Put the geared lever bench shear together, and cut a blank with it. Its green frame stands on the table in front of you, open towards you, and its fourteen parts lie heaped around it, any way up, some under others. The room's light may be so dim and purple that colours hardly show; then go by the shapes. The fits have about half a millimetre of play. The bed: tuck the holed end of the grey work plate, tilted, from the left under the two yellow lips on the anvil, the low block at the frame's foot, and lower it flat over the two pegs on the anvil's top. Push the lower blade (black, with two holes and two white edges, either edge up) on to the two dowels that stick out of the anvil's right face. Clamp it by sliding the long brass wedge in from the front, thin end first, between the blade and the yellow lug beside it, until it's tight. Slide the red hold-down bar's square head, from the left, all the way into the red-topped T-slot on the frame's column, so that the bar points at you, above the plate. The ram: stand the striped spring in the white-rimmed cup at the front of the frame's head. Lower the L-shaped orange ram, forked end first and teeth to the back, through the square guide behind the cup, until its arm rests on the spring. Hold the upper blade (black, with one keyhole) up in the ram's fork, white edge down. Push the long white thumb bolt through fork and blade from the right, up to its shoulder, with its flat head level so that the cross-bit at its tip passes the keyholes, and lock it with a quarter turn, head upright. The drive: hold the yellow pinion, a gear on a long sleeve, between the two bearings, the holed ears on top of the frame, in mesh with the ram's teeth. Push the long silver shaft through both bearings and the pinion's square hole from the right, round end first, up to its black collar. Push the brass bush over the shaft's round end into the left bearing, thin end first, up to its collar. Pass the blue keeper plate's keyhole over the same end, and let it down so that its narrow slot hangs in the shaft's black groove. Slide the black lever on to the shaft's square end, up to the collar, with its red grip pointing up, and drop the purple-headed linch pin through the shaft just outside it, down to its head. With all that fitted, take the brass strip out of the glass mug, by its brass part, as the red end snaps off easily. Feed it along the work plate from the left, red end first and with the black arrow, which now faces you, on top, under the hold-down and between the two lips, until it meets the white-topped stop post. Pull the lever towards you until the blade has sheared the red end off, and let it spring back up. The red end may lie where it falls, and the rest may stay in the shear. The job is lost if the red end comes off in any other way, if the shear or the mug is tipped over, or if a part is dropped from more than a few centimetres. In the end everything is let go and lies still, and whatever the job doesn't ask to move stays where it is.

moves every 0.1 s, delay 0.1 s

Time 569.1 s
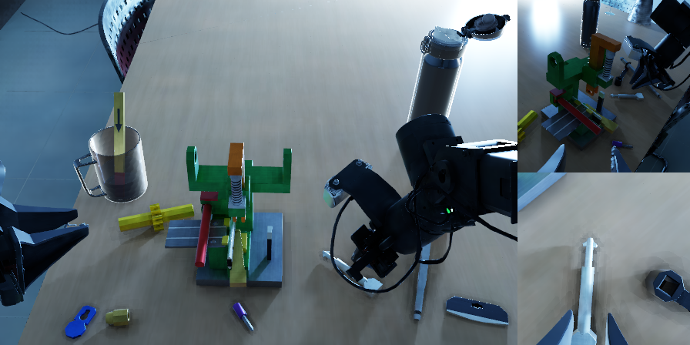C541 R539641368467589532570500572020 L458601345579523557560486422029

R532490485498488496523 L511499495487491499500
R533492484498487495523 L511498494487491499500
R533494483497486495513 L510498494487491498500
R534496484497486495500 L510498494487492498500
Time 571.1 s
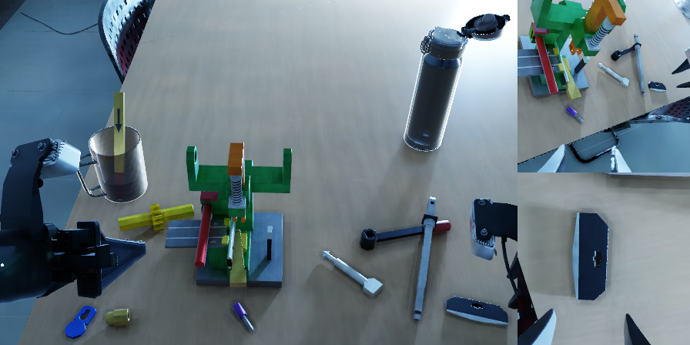C541 R580639352476597509529498596042 L472600337563549560577453458029

R500500497 L500498501
R500500497 L500498501
R500500497 L500498501
R500500497 L500498501
R499500498
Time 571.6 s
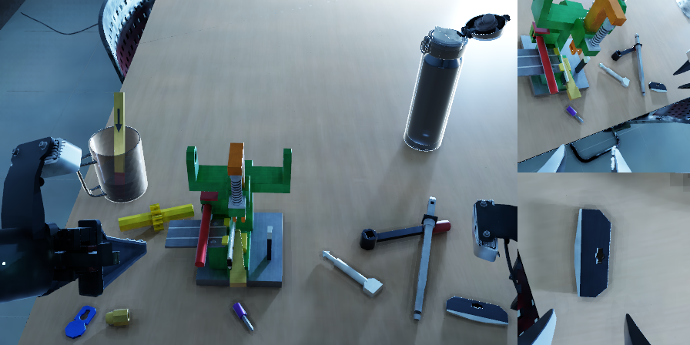C541 R580639352476597508529499596042 L472600337563549560578453458029

hold
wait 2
R497510500
R495518500499499500500
R496517502
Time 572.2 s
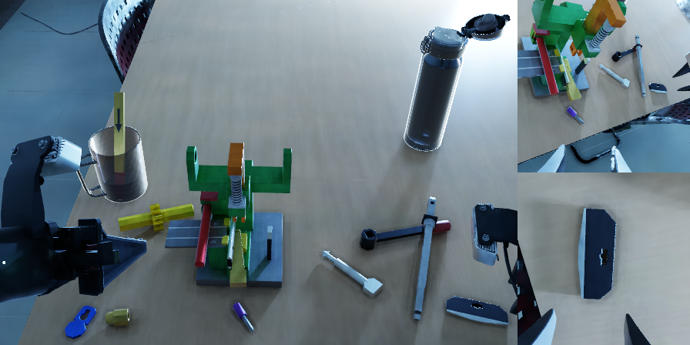C541 R580641351476597507529500596042 L472600337562549561578453458029

R496515504
R497514503
R497514503
R498511503
